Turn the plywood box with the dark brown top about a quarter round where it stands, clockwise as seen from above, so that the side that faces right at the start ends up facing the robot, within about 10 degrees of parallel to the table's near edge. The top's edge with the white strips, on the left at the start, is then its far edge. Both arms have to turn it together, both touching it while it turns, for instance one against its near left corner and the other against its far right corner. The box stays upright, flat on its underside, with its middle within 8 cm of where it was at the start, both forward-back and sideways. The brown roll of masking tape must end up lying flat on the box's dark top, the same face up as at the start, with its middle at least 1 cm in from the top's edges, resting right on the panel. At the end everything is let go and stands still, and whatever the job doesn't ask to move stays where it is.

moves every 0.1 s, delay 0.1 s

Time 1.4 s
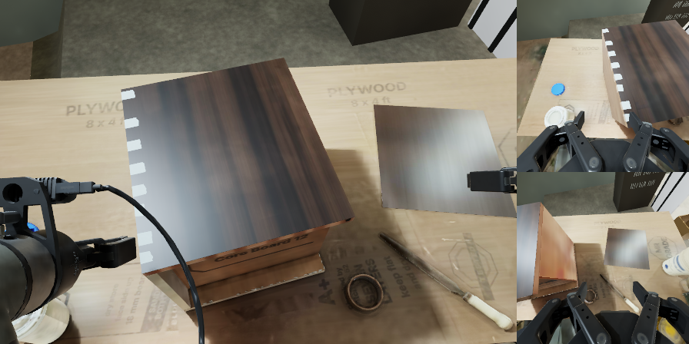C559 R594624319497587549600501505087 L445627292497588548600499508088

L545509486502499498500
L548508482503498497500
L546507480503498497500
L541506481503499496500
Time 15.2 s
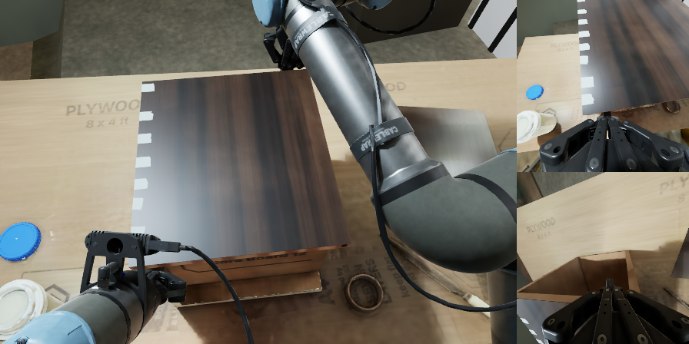C559 R515649397476596484597523493000 L463649288503587550600500494001

R497496502 L503500498
hold
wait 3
R500499499501500499500 L502498500501499500500
R500497498502499499500 L503496499502498500500
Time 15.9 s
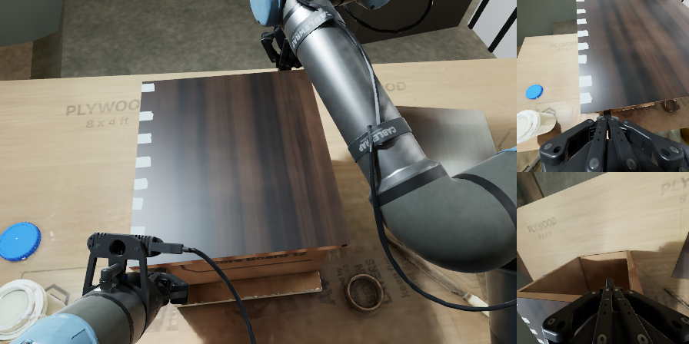C559 R514648397476596485597523494000 L463649288503586550600500494001

R501497497501500500500 L502497499
R502495497 L499499500500501500500
R503497497498502501500 L498500501
R504496498 L497499502
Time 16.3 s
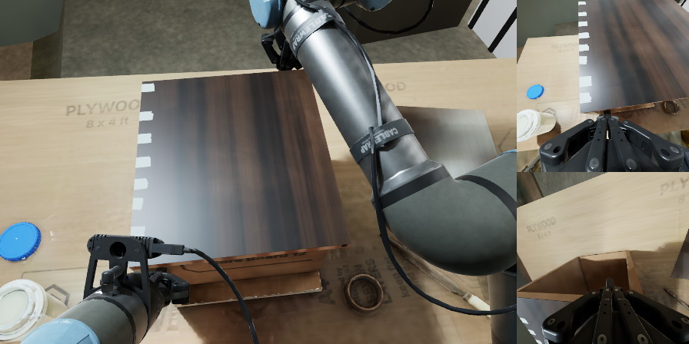C559 R514648396476596485597523494000 L464648288503586551600500495001

R505497498498502501500 L497499502500502501500
R504500498 L497499502
R504500498498502500500 L497499502
R504499497498502500500 L496498502500502501500
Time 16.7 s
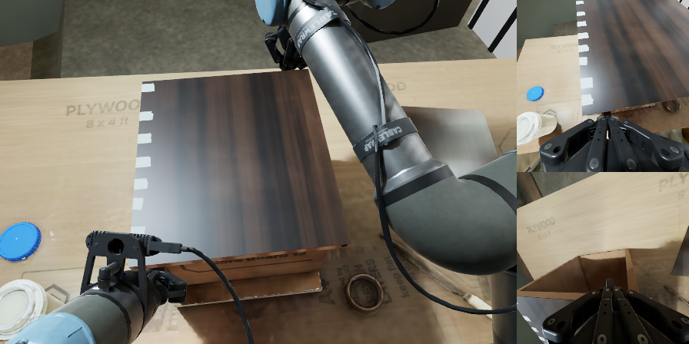C559 R516648396475595483597524491000 L463648288503586551600500493001

R505497497498502501500 L496498503
R505499497498502501500 L496498503
R505498497498502500500 L496497504501502500500
R505497496498502500500 L496497504
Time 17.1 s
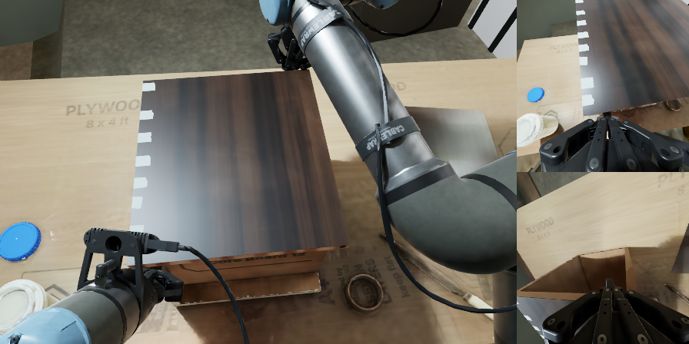C559 R517648395474595482596524488000 L461649289504587550600501490001

R505497496498502500500 L497497504501502501500
R503498497498502501500 L497497504501502501500
R504498496 L496497504
R504498496498502501500 L496497504501502501500
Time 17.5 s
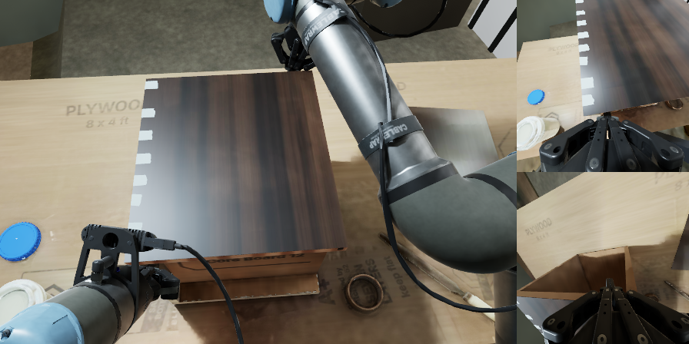C559 R519648395474594481596524485000 L460649290504587550599502488001

R504498496 L497497504
R504497496497502500500 L497497504501502501500
R504497497 L497497505
R503497497497502500500 L497497505501502500500
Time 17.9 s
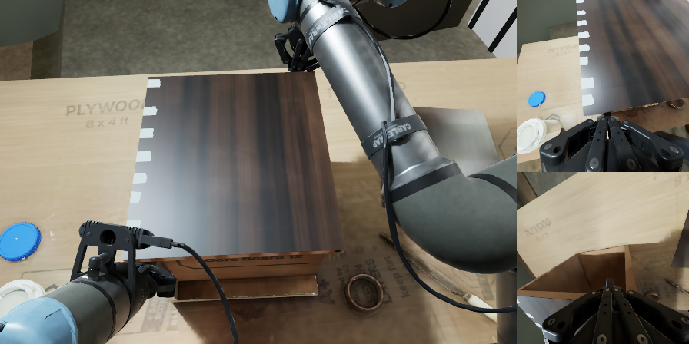C559 R520648394473594479596524483000 L459649291504587550599503486001

R502498497 L497497504500502500500
R502498497498502501500 L497497504
R502499497 L497497504501502501500
R503498497498502500500 L497497505
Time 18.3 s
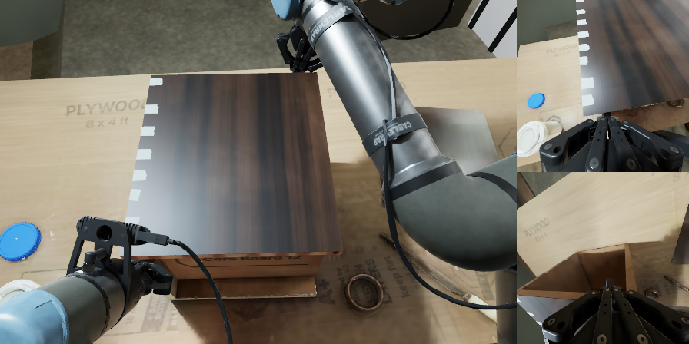C559 R521648394472593477595524481000 L458649292506587549599503484001

R503498497 L496496505501502501500
R503497497498502500500 L497497505
R502498497 L497497505501502500500
R503498497498502501500 L497497505501502501500
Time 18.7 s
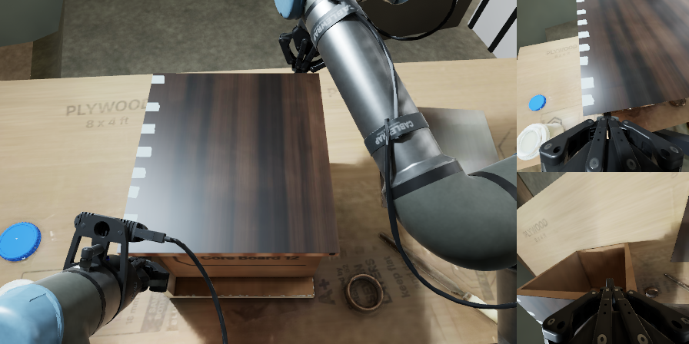C559 R522648393472593476595523478000 L456649293506587549598504482001

R503498497 L497497505
R503497497498502500500 L497497504501502501500
R502497497 L497497504
R502497497498502500500 L497497505501502500500
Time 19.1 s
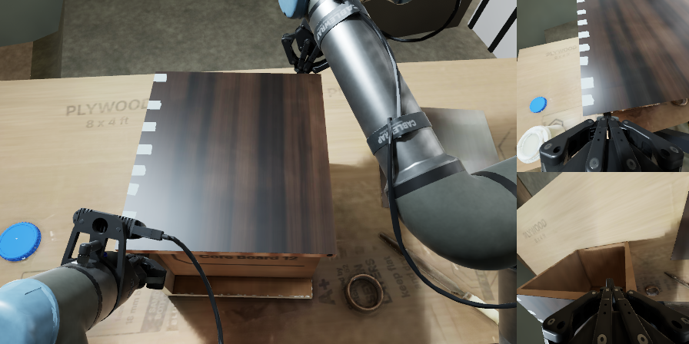C559 R524648393471592475594523476000 L455649294506587549598505480001

R502498497 L498497504
R502498497498502500500 L498497505501502500500
R502498497 L498497504
R503498497498501500500 L497497505501502501500
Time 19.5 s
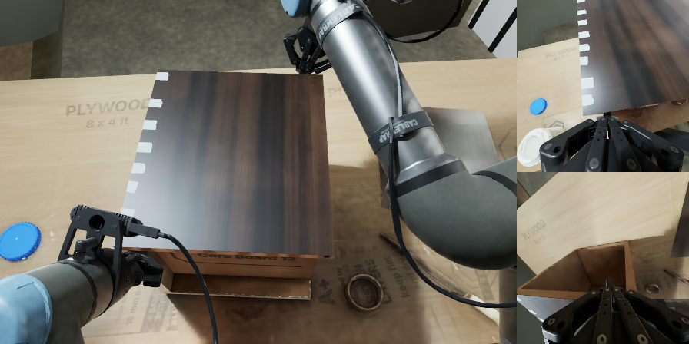C559 R524648392471592474594522474000 L454649295507587549598505478001

R502498497498501500500 L497497505
R502498497 L497497505501502501500
R500498498499501500500 L498496504
R500498498499501501500 L498496503
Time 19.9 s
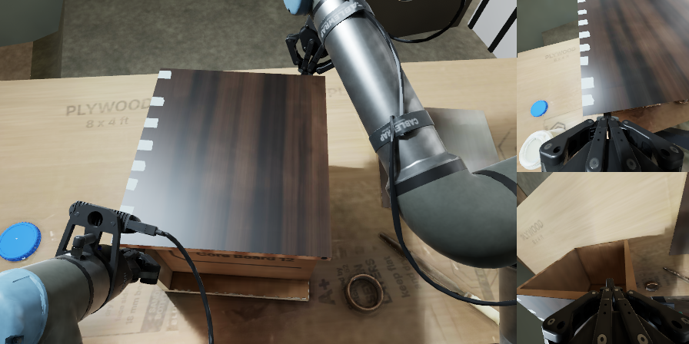C559 R525648392471592473594521472000 L453649297507587549597505477001

R501498498 L499497503501501500500
R501499498498501500500 L498497504
R501499497 L498497504500502500500
R501499497 L498497504
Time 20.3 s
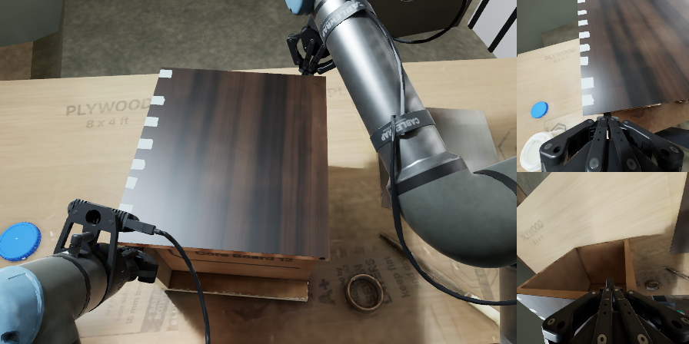C559 R526648392471591471593521471000 L452649297507587549597506475001

R501499498499501500500 L499496503
R501497498 L499496503
R501496498 L499496503502501500500
R501497498499501501500 L499497503
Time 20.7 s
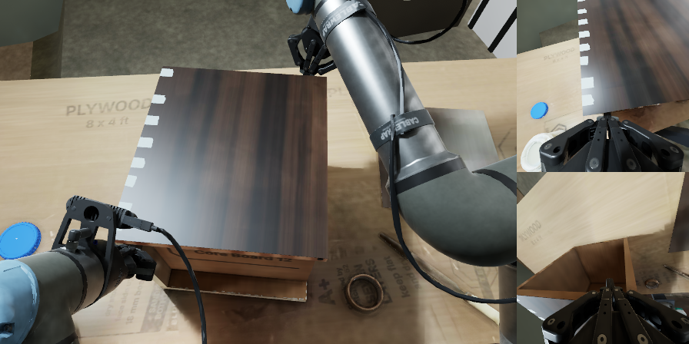C559 R526648391471591471593520470000 L452649298508587548597505475001

R501497498 L499497503501502501500
R501497498 L499497503
R500498498 L499497503
R501498497499501500500 L499497503
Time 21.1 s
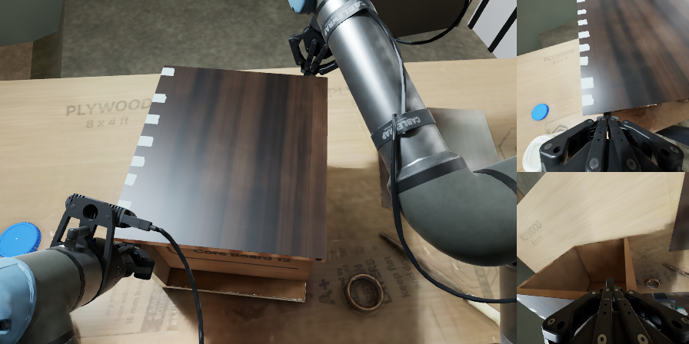C559 R527648391470591470593521469000 L451649299508587548596506473001

R501498497 L498497503
R501497497 L499497503
R500497498 L499497502
R500497498 L500497502
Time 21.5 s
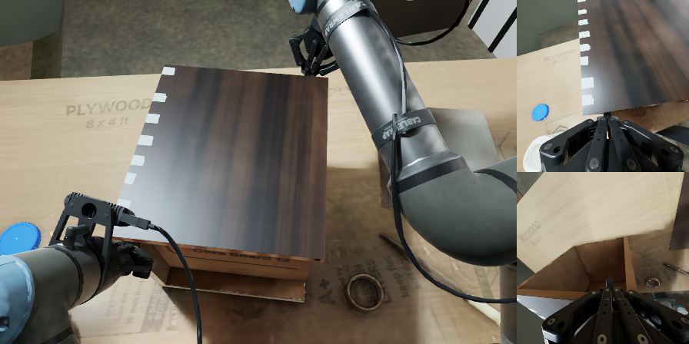C559 R527648391470590470593520468000 L451649299508587548596506473001

R500497498 L500497502
R500497498 L500497501
R500497498 L500497501
R500497498 L500497501
R500497498 L501497501
R500497498 L500497501
R500497498 L500497501
R500497498 L500497501
R500497498 L501497501
R500497498 L501497501
R500497498 L500497501
R500497498 L500497501
R500497498 L500497501
R500497498 L500497501
R500497498 L500497501
R503497497499501500500 L498496503502502500500
R505498495499502500500 L495495505502503500500
R506497494498502499500 L494495506502503500500
R504497495 L496496505
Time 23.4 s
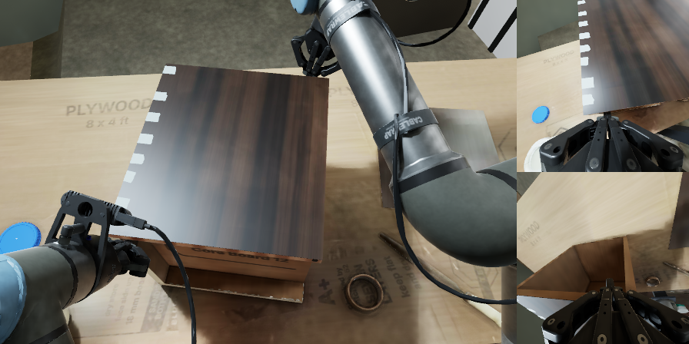C559 R528649390470590469592519466000 L449648300510587549595506470001

R502496497499501500500 L497496505501502501500
R501498497499502500500 L497496505
R502497497 L497496505
R503496496498502500500 L497496505501502500500
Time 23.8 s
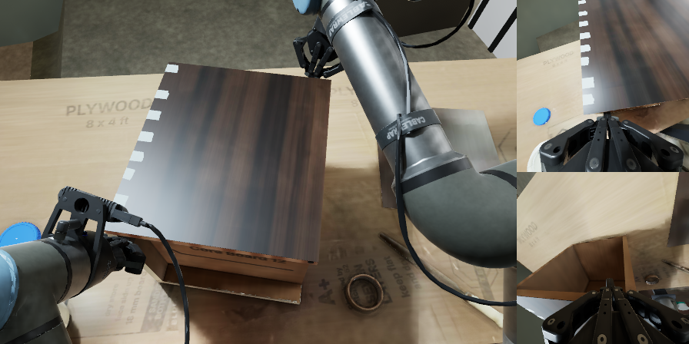C559 R529648389470590468592518464000 L448648301510587549595507469001

R503496496 L497496505
R502496496 L497497505501502501500
R501498497499501500500 L497497504501502501500
R502497497498502500500 L497497505
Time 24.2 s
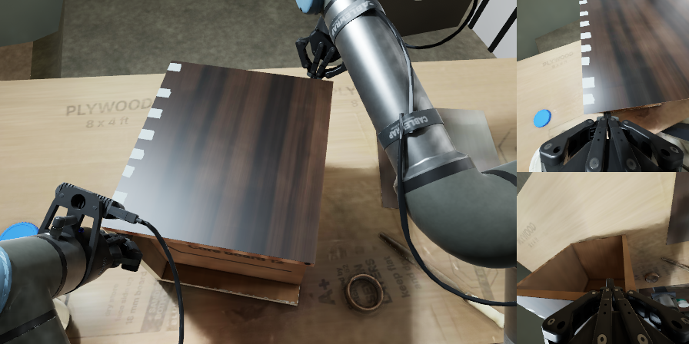C559 R530648389469589467591518463000 L447648302510587549594507467001

R502496496 L497497505
R501497497499502500500 L497497505501502500500
R500500500500500500500 L500500500500500500500
R500500500
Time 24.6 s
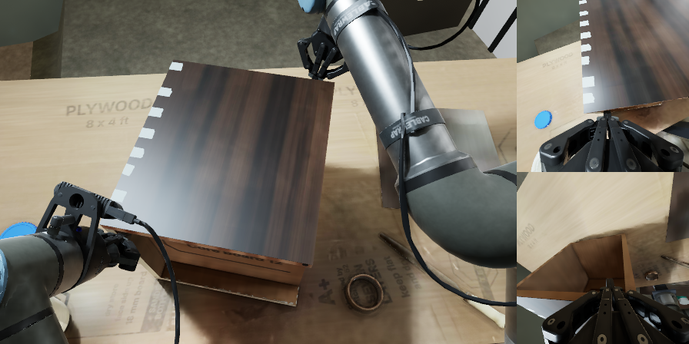C559 R531648388469589466590516460000 L446648303511587548593507465001

L502500497
hold
hold
hold
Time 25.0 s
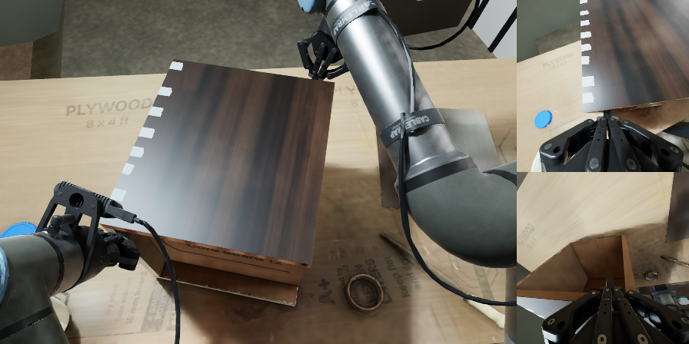C559 R531648388469589466591517461000 L446648303511587548594507466001

R498499500 L502499499
R496499500501499501500 L503499500
R498499500 L501499501
R500500499500500500500 L498499503
R502498498 L497499503
R503498497499502499500 L497499504500501500500
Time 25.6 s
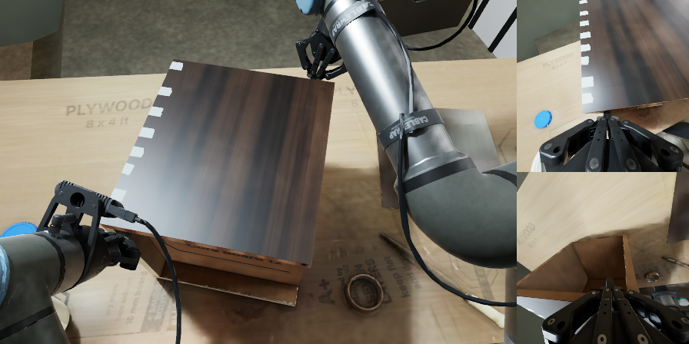C559 R530649388469589466591517461000 L446648303511587548594507466001

R503497497 L497499504500502500500
R503498496498502500500 L496499504
R503497496 L496499504501502501500
R502497496498502500500 L496498505
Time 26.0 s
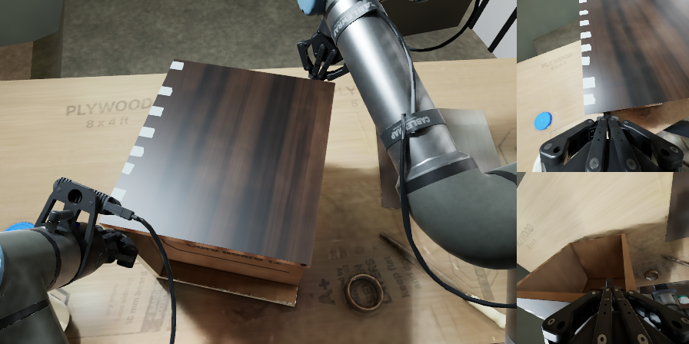C559 R531649387469589466590516460000 L445648304512587548593507464001

R502498497 L496498505501502501500
R502498496498502499500 L496498505
R502497495 L496498505501502500500
R502497495498502499500 L497498505501502500500
